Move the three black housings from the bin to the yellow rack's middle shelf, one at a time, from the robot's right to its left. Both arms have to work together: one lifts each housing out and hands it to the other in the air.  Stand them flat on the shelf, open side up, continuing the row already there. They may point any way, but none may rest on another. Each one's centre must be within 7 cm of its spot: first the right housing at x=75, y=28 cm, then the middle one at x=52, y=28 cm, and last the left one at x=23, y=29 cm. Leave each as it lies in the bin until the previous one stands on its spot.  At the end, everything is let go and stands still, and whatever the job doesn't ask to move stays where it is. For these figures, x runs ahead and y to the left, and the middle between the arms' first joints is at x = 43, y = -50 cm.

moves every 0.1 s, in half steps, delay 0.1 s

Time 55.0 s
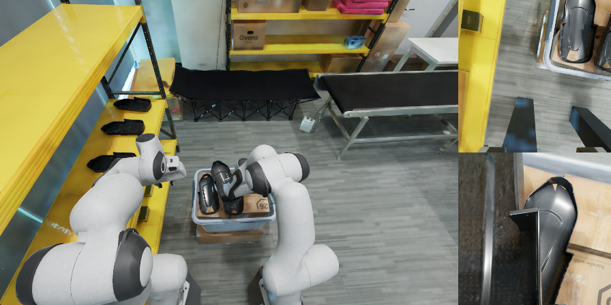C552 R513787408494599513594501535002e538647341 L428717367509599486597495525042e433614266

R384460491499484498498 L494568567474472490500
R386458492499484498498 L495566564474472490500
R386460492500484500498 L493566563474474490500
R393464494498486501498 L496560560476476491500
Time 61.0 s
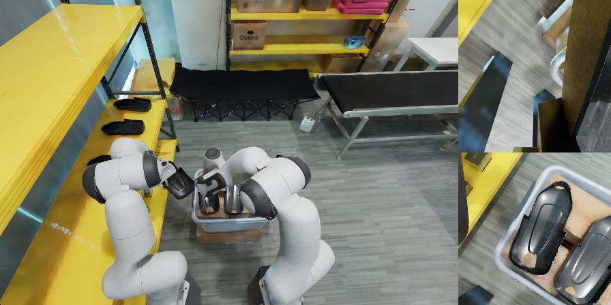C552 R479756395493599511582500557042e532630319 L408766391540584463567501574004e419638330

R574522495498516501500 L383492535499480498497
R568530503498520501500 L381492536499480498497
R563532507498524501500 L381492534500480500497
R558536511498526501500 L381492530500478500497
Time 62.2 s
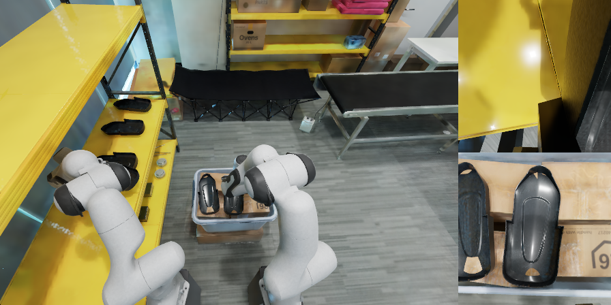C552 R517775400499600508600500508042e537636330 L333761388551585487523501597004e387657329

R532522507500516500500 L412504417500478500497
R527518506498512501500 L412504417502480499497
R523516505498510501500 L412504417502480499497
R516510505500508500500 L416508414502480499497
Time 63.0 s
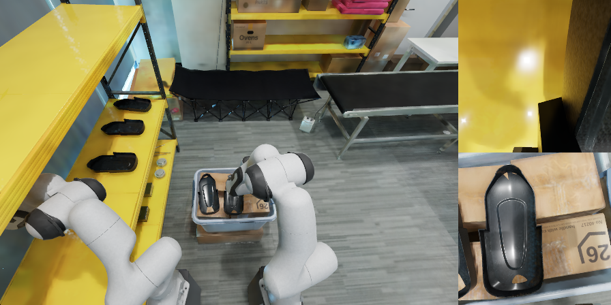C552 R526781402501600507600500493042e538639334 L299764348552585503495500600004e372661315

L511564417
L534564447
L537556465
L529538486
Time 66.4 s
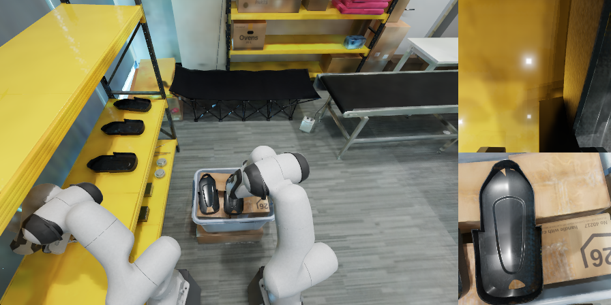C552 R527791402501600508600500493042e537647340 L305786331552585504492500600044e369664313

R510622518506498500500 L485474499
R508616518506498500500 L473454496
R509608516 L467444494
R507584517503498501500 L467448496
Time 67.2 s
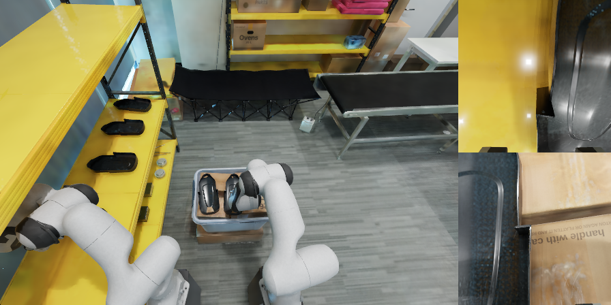C552 R530829406501599514600500495042e536681355 L296771331552585504492500600041e368661310

R501506504 L497496499
hold
hold
R499510503 L507496508
R499520503 L511492520
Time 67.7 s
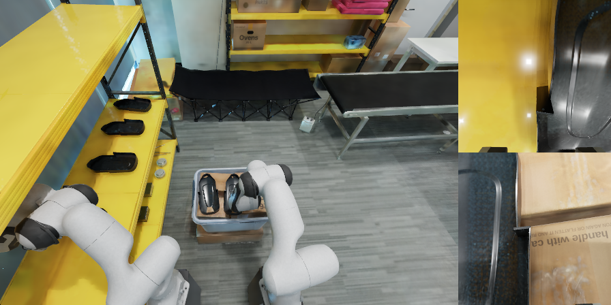C552 R530831407501599514600500495042e536684355 L295770331552585504492500600041e368661310

R497536503 L523486539
R494544502 L530482549500502500500
R493542504 L540484561500506500500
R495538504 L547488567500508500500
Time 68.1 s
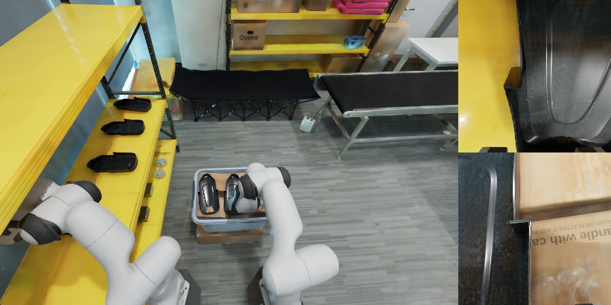C552 R530838407501599513600500496042e536690356 L300767339553585503494500600041e371658312

R497528503 L555492573500512500500
R497520503 L557494572500514500500
R497510503 L558496570500514500500
R499504503 L557500568500514500500
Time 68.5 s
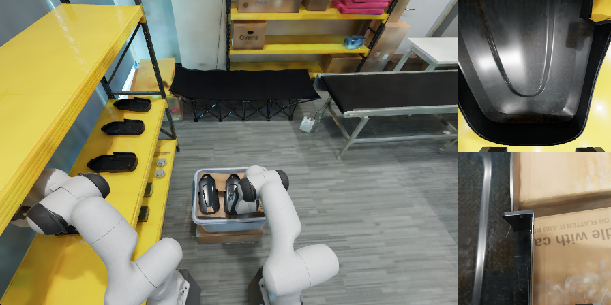C552 R529842407500599514600500496042e536695356 L312765355553585498503500600041e377655318

R500502500502500499460 L561500565501516502500
R500502500502500499460 L563500566501516502500
R500502500499500498474 L566498563498516501500
L566500561498516501500
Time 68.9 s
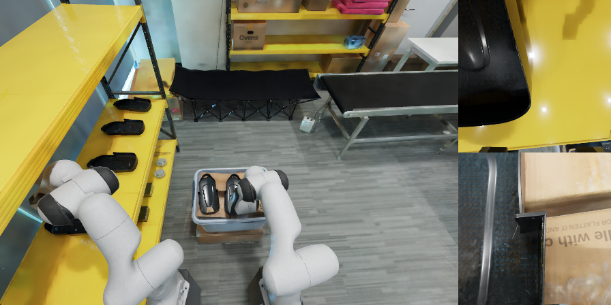C552 R529843407500599514600500496003e536695356 L326765370553585492515500599041e384653323

L567500558500516500500
L569498558500516500500
R499484498 L571498553500516500500
R500466500 L573498552500518500500
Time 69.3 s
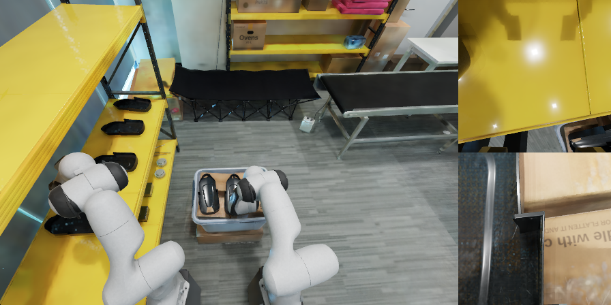C552 R529842407501599514600500495003e535694356 L340765383552584485528500596041e390652328

R500430500 L580494541500518500500
R500408500 L583490536500516500500
R495386497 L584486526501516502500
R490380495500498500497 L586484521501518502500
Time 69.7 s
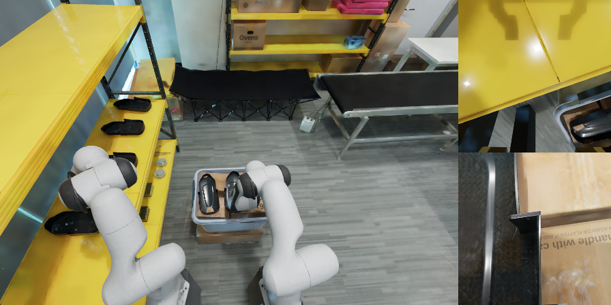C552 R529828408501599514600500496002e535682354 L358764392550584478541500591041e397649330

R467384494500490500497 L590482511500518500500
R445392492500484500497 L588478507500516500500
R420412494500480500497 L586476500500516500500
R410422493500476500497 L587474497500516500500
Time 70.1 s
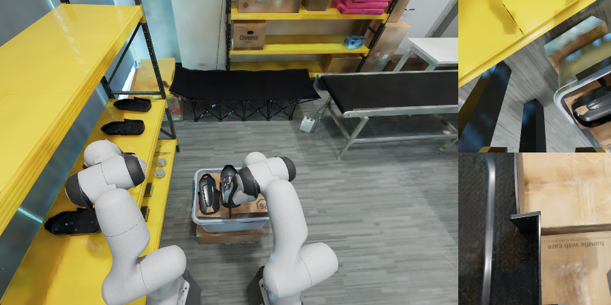C552 R520806407499599514600500505002e532662347 L377760395546584471553500585041e406643330

R406434494500474500497 L589474497501516502500
R406436494500474500497 L587476495501518502500
R404436495500474500497 L589474495500518500500
R400436496500474500497 L589474495500516500500
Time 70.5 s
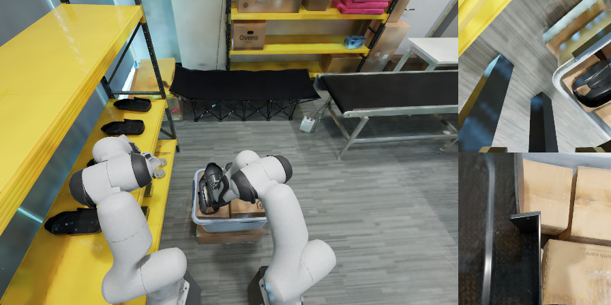C552 R499792405497599514597500525002e526652339 L396754394542584465564500577041e414636326

R400436496500474500497 L582476495500514500500
R403436498500474500497 L578476494500514500500
R411442497500476500497 L566480498500512500500
R418448499500478500497 L560482498501512502500
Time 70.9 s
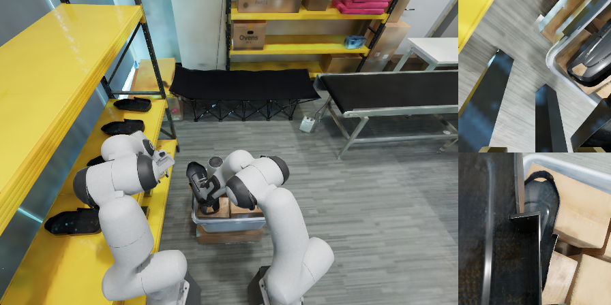C552 R478779404494599513590500544002e522646332 L414749394538583460572500569041e420631323

R432458499500482500497 L549486495500510500500
R443462499500484500497 L542488495498508501500
R462470500500488500497 L528490497
R471478501500492500497 L523492499500504500500
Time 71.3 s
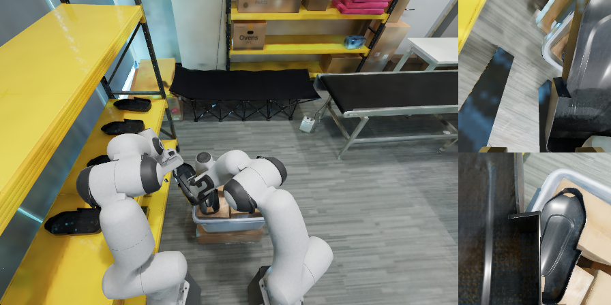C552 R464771404493599512583500556002e520645329 L424746393535583457577501564041e424629321

R485488500 L510494499
R494494500
hold
R501496502
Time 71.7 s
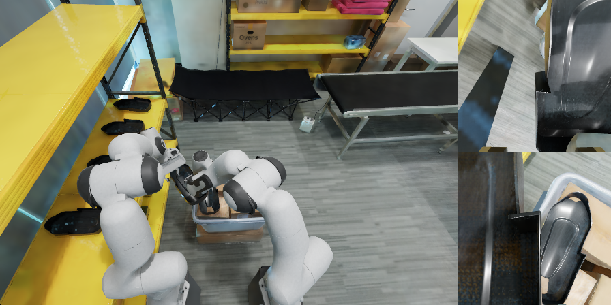C552 R461769404493599511582499558002e519645329 L426746393535583457577501563041e425629321

R501496502
hold
hold
hold
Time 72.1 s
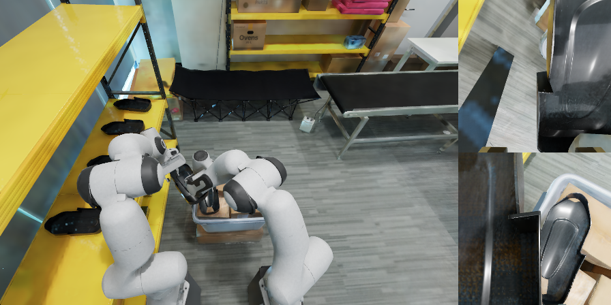C552 R461769404492599512582499558002e519644329 L426746393535583457577500563041e425629321

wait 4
L501512497
L505524496
L508548493
L512560492
L517564486
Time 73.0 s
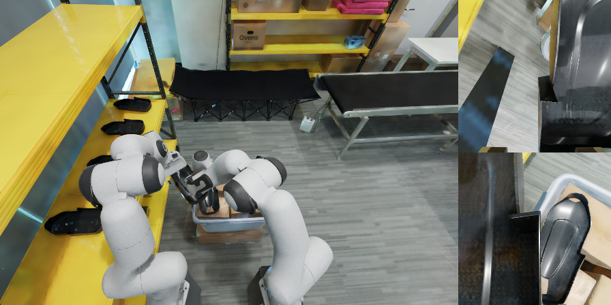C552 R461769404492599512582499558002e519644329 L427752391534583457578501563041e425630323

L519562486503498501500
L519550486
L517542486
L512528490
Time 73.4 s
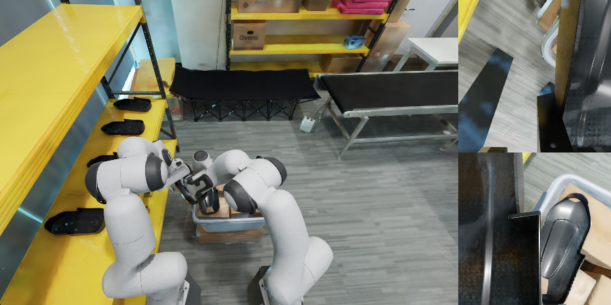C552 R461769404492599512582499558002e519644329 L430763388534584457577501563041e425633327

L508522493
L506512498
L504506501
L501502504502500499460
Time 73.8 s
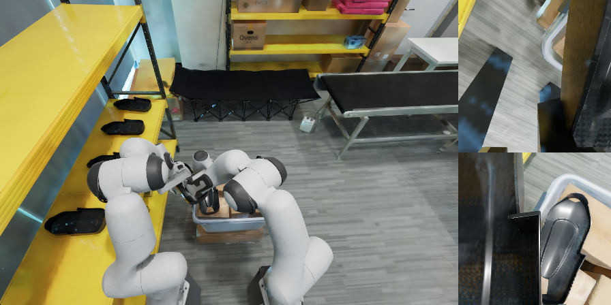C552 R461769404492599512582499558002e519644329 L431767386534584457577501563041e425634328

L501502502500500500460
L503502501500498500475
hold
hold
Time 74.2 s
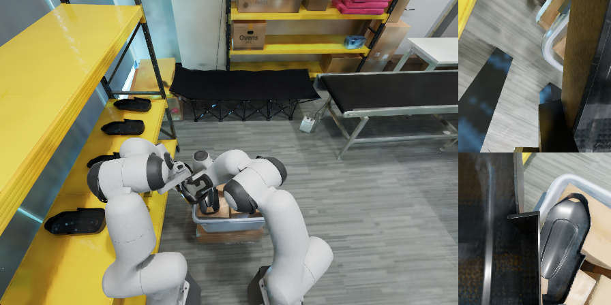C552 R461769404492599512582500558002e519644329 L431767386534584458577501564003e425634328

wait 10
R497500499500500500539
R497500499500500500539
R498500501500500500532
R506500504500502500510 L493500498
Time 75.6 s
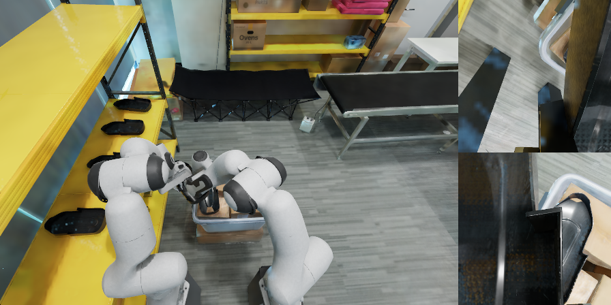C552 R460769403492599512582500558037e519644329 L432767387534584458577500564002e425635328

R505502503 L495498497
R500502500
hold
hold
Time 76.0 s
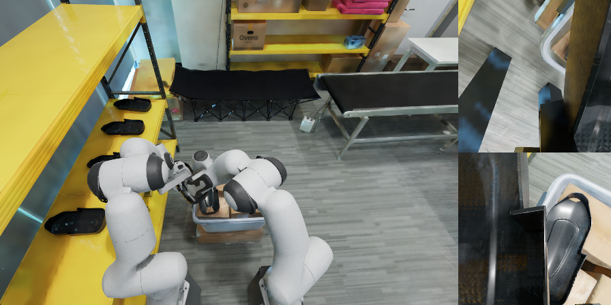C552 R461769404492599512582500557042e520644329 L432767386534584458577501564002e425635328

hold
R501494497
R504488494
R507476489
R512470486
R517464482 L480498504500498500498
R520462479 L461498508500496500498
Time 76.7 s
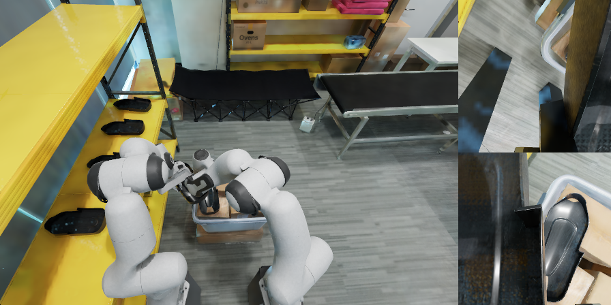C552 R462764402492599512582500557042e522640326 L431767386534584458577501564002e425635328

R532460475 L426494513499492498498
R540462475 L409494519499488498498
R555472476 L390492523499486498498
R560482477 L384492525499486498498
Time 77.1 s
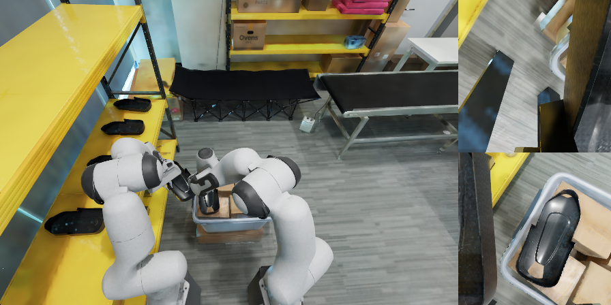C552 R469756398493599512582499557042e527633321 L415765389537584461572501570002e420636328

R562502484500502500500 L380492526499486498498
R561514489498508501500 L380494526500486500498
R542530501498514501500 L383492527500486500498
R528538508498520501500 L383492527499486498498
